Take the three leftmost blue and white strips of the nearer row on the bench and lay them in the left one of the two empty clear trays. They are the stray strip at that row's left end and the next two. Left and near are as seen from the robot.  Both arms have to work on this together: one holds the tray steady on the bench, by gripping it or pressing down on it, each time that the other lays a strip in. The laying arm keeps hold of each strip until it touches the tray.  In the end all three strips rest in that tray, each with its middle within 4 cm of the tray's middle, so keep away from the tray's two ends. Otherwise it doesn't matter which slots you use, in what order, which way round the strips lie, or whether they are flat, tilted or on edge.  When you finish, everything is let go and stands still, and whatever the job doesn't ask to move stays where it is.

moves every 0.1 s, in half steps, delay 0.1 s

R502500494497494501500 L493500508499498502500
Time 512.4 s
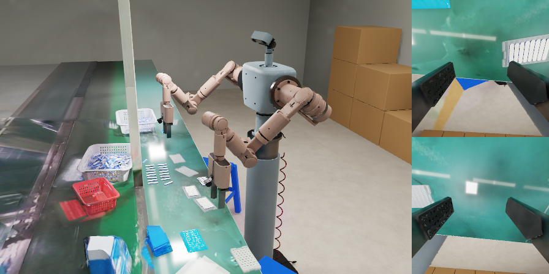C520 R440688786498600498467501594082e477656821 L511691589497600498469501595082e545658628

R501502492496490500500 L486502520499496502500
R503502480489478502500 L475502538500492504488
R508500467481468506500e506502541 L465502549499490508488
R511502457476460506500e508502548 L456504563498490510487
R515502454476454506500 L450504571499490508490e508510537
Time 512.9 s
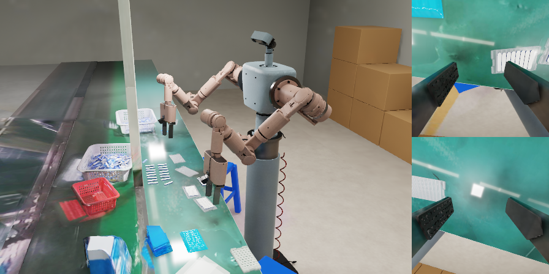C520 R442688777496598483443512581082e478657824 L503690597491599495461501592065e545658634

R517502447475456506500 L444504577499490508487e513516511
R518502440475456506500 L445504576497492509489
R517504436475456504500e510508512 L444504577497492508488
R518504434475456504500e507506509 L443506579498492506491
R520504433475456506500 L444506577497494508489
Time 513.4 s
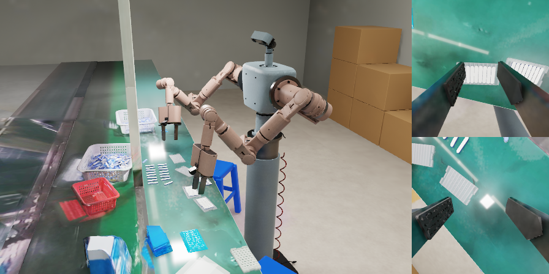C520 R447687760503591459413522543082e481660827 L487690616482598490450500586046e546660639

R522506427475456506500 L444506577497492508492
R523506421475454504500 L444506577498492506491e488490493
R521506418475454504500 L442506577496494505492e482484491
R522506417475456504500 L443508575496494505493
R525508415475456504500 L443508573498494506495
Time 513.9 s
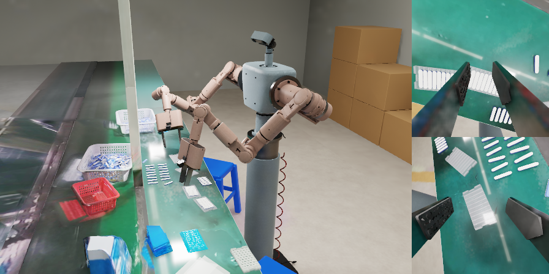C520 R454689739521580444402521494082e482661820 L471692636477596486442498582030e543657639

R524510411475456504500 L443510575498494506500
R525512409475456504500 L443512575495494507500
R524516411475456504500 L447518570496494505500
R524520411475454504500 L451520565498494506500e462446488
R521526420478458502500 L459520553496494505500
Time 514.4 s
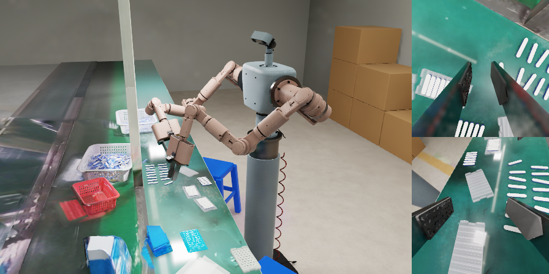C520 R461692715543567439415507447082e479657805 L456695656471594483437494577028e535648638

R518530432482464502500 L466522541497496503500
R511530457489478500500 L480522527499496502500
R503528480496488500500 L491520514
R498518495 L497514508
R497506501 L501506503
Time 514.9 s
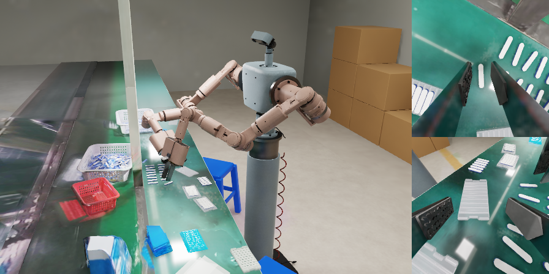C520 R464698704554561442428498430082e476650792 L450701662469593481435494576028e531641638

R499504504
R499504504 L504502501
R497504503 L504502501
R496506505
R499504504
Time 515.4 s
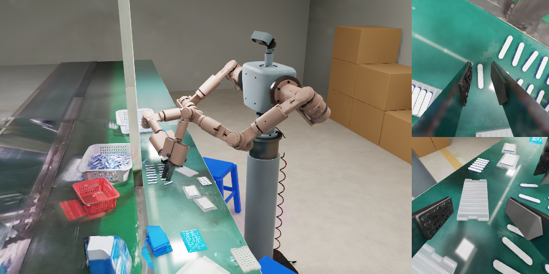C520 R464698704554561442428498431082e476650791 L450701662469593481435494576028e531641638

hold
hold
R508510507 L511506510
R517518517501496498500 L522512521
R514524514 L518520515
R503526503 L506526507
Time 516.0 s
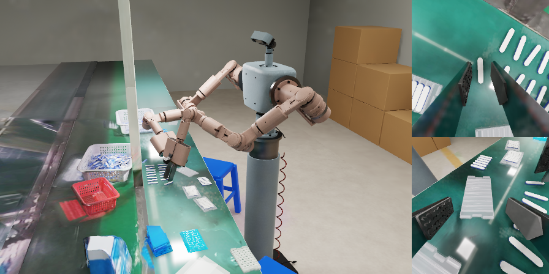C520 R465701706555561444429499429082e477651792 L453703665470593481435494576028e532642639

R502516501 L502518501
R500504500 L500506500
hold
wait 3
R500504500 L500504500
R500506500 L500510500
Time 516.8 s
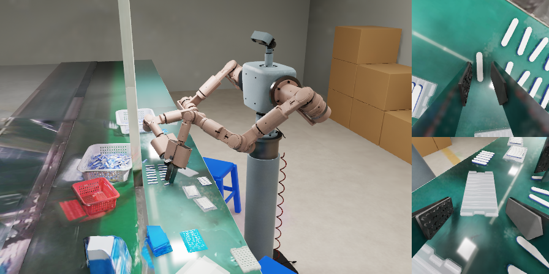C520 R465704707555561444429500430082e477651792 L453705665470593481435494576028e532643639

R500506500 L500510500
R500506500 L501508498
L500506500
L502504501
R500502500499500502495 L501502498499500502495
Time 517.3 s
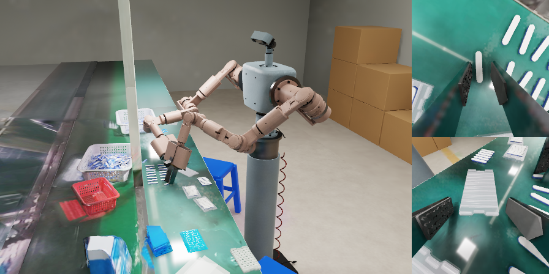C520 R465705707555561444429500430082e477651792 L453706665469593481435494576028e533644640

R500502500499500502495 L500502500499500502495
R502500501500500500495 L500502500500498500495
R500500500500500500495 L500502500501498498495
R500500500500500500495 L500500500500500500495
R500500500500500500495 L500500500500500500495
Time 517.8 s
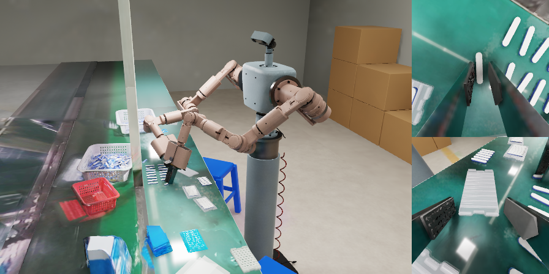C520 R466705707555561443429499430074e478652792 L453707665469593480435494576018e533644640

R500500500500500500495 L502502501500500500495
R500500500500500500495 L500500500500500500495
R500500500500500500495 L500500500500500500495
R500500500500500500495 L500500500500500500495
R500500500500500500495 L500500500500500500495
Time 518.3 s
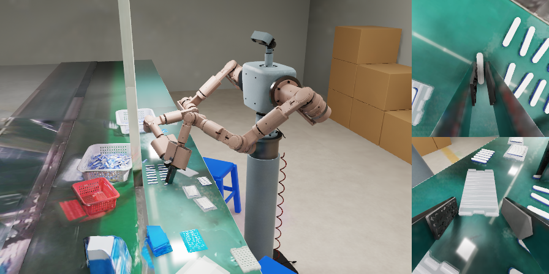C520 R466705707555561443429499430067e478652792 L453707665469593480435494576009e533644639

R500500500500500500495 L500500500500500500495
R500500500500500500495 L500500500500500500495
R500500500500500500495 L500500500500500500495
R500500500500500500495 L500500500500500500495
R500500500500500500495 L500500500500500500507
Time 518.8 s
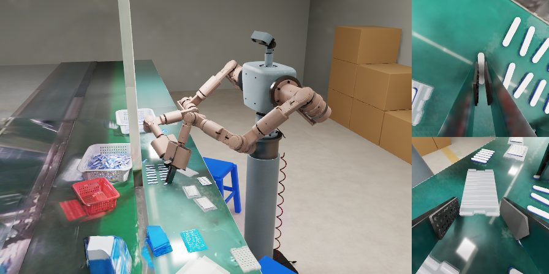C520 R466705707555561443429499430063e478652792 L453707665469593480435494576007e533644639

R500502500500500500507 L503488503
R500502500 L504476508503500499500
R500504500 L515466535510500495500
R500504500 L527458561517500494500
L537464584525500490500
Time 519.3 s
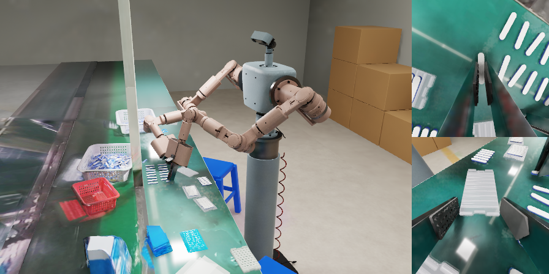C520 R466705707555561443429499430063e478652792 L457701672472595487434491575007e532642639

L546474596529498489500
L548484601531500490500
L548494603532500488500
L540510583525500490500
L530520564519500494500
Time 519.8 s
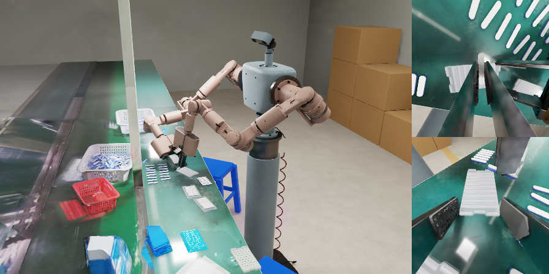C520 R466705707555561443429499430063e478652792 L468698697482597513432478570007e531640639

L517524534510500495500
L505522508
L500512500
hold
hold
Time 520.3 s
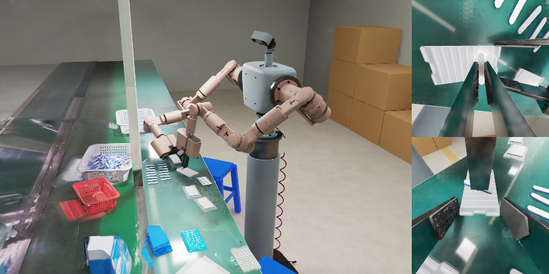C520 R466705707555561443429499430063e478652792 L470702702484597518431476568007e532642640

hold
L503506499
L504510495
L503510497
L501510498
L500508500e508514507
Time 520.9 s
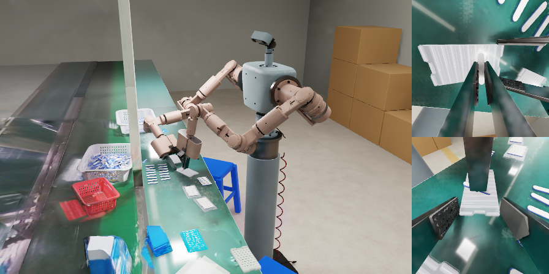C520 R466705707555561443429499430063e478652792 L471704702484597519431475568007e532643639

L500506500e510514508
L500504500
L501504498
L501504498500498500514
L501502498500498500511
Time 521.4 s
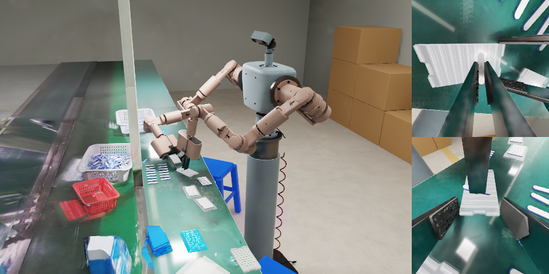C520 R466705707555561443429499430063e478652792 L471705702484597518431475568015e533644640

hold
hold
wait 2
L495486496497502501500
L491472490497504503500
L465464462484514509500
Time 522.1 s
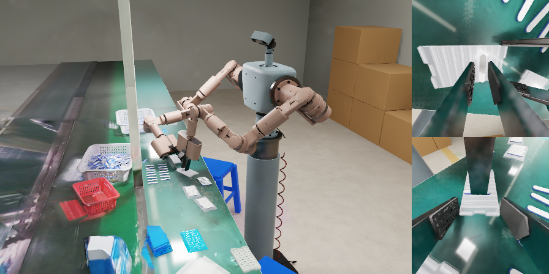C520 R466705707555561443429499430063e478652792 L470703700483597517432476569018e532643640

L439462433473524516500
L423476414467528520500
L416492405462532522500e491482495
L428516416467526520500e504508501
L447534436476520514500
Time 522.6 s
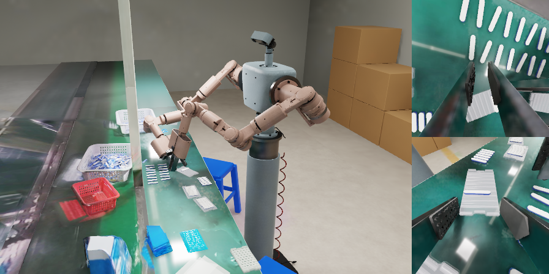C520 R466705707555561443429499430063e478652792 L451699679467594495456490589018e529636638

L474536467487510506500
L491530488e515526516
L500516500e513524517
L503504503
hold
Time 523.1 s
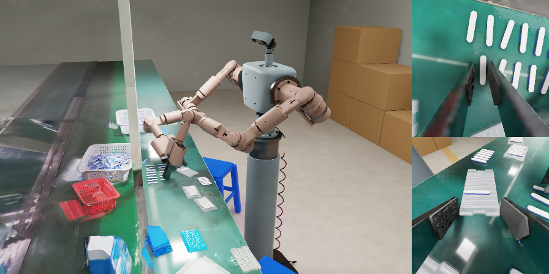C520 R466705707555561443429499430063e478652792 L448705675465593490461495592018e531640639

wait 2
L499504504
L497510508
L498510506
L499506502
L499504502
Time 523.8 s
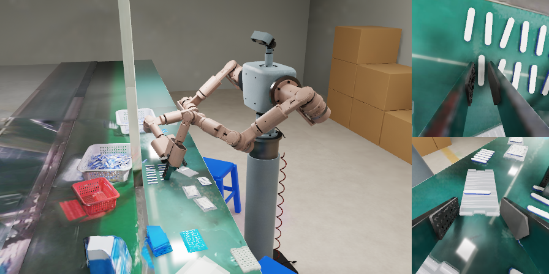C520 R466705707555561443429499430063e478652792 L448706675465593491461494592018e531640639

L500504500
L500502500500502500495
L500500500500500500495
L500500500500500500495
L500500500500500500495
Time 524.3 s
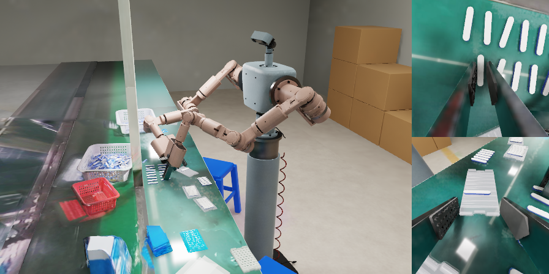C520 R466705707555561443429499430063e478652792 L448707676464593491461494592012e531640639

L500500500500500500495
L499500502500500500495
L500500500500500500495
L500500500500500500495
L500500500500500500495
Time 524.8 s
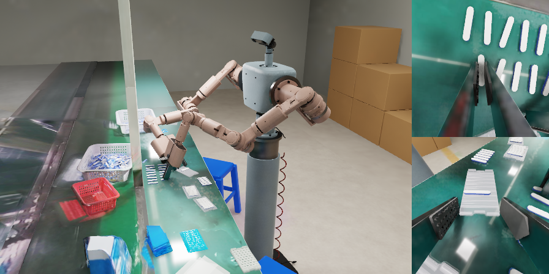C520 R466705707555561443429499430063e478652792 L448707676465593491461494592007e530639639

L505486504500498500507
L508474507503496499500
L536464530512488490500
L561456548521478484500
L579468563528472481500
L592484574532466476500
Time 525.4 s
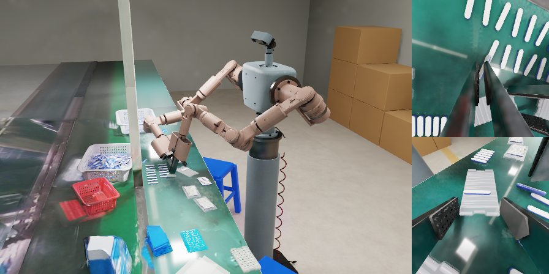C520 R466705707555561443429499430063e478652792 L460699685475597499445486582005e529638639

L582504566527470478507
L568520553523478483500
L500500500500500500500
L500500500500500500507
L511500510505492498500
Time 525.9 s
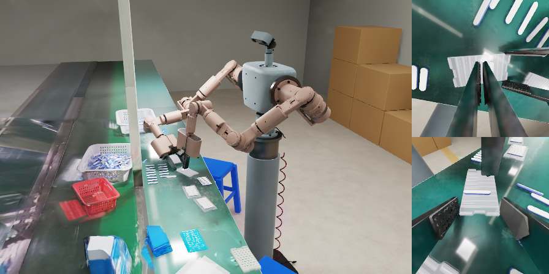C520 R466705707555561443429499430063e478652792 L471699694484598510431482570001e531641639

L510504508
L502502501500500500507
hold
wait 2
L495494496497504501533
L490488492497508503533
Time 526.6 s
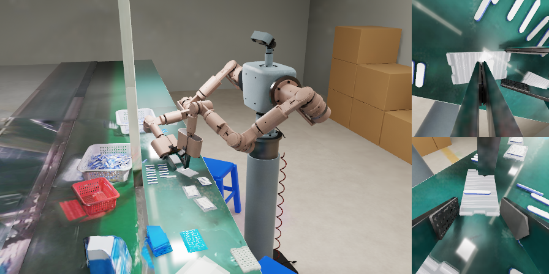C520 R466705707555561443429499430063e478652792 L473700695486598511431482570022e531641639

L478486484488520509511
L469488474483530513500
L461494467480536514500
L454498462477540517500e498498499
L452504461476540519500e506512500
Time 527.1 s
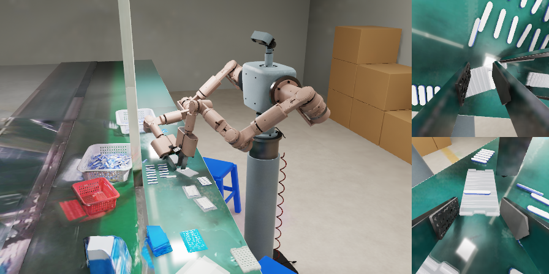C520 R466705707555561443429499430063e478652792 L463697688475597501458488590032e529638637

L457512465477538517500
L466524471483532513500
L474532473486524510500e518536498
L488530485492512505500e524542517
L502528501
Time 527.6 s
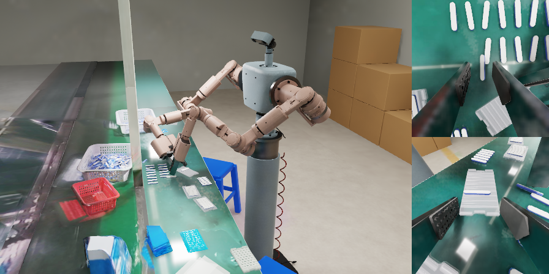C520 R466705707555561443429499430063e478652792 L455703680464593493482500598032e531641636

L502514505
L500504500
hold
hold
L501506498
L501512496
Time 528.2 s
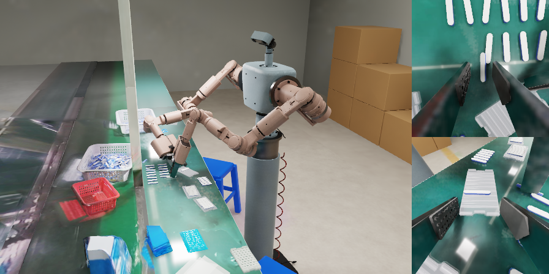C520 R466705707555561443429499430063e478652792 L456705681464593494483499599032e533645638

L501512496
L501510498e515522518
L500508500e516522521
L503508503
L502504501500500500495
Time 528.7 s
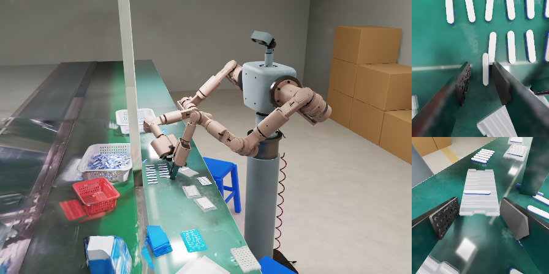C520 R466705707555561443429499430063e478652792 L455707680464593494483500599032e535648639

L500502500500500500495
L503502503501500498495
L502500501500500500495
L503500499500500500495
L502500501500500500495
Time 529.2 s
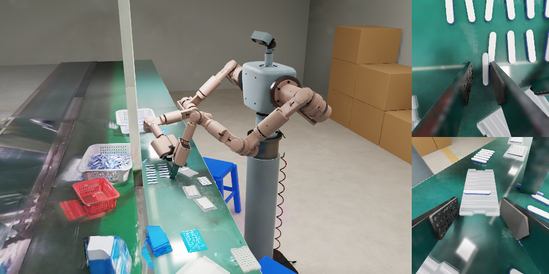C520 R466705707555561443429499430063e478652792 L455707680464593494483500599023e535648640

L500500500500500500495
L500502500500500500495
L500502500500500500495
L500500500500500500495
L500500500500500500495
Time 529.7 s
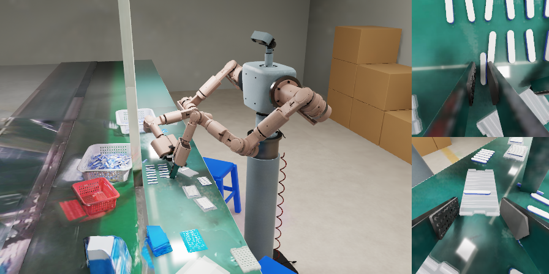C520 R466705707555561443429499430063e478652792 L455707680464593494483500599014e535648640

L500500500500500500495
L500500500500500500495
L500500500500500500495
L500500500500500500495
L500500500500500500495
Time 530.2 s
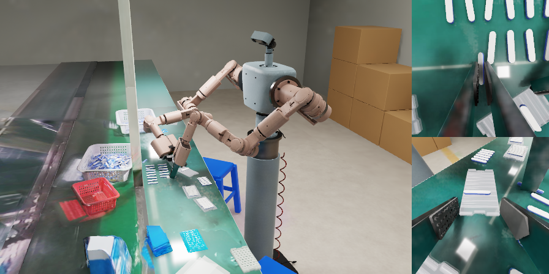C520 R466705707555561443429499430063e478652792 L455707680464593494483500599007e535648640

L500500500500500500495
L500500500500500500495
L500500500500500500507
hold
hold
hold
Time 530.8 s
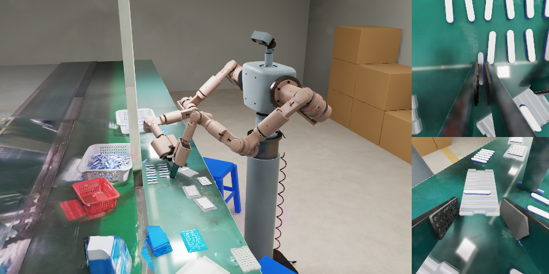C520 R466705706555561443429499430063e478652792 L455707680464593494483500599007e535648640

L500500500500500500518
L500500500500500500518
L500500500500500500506
hold
hold
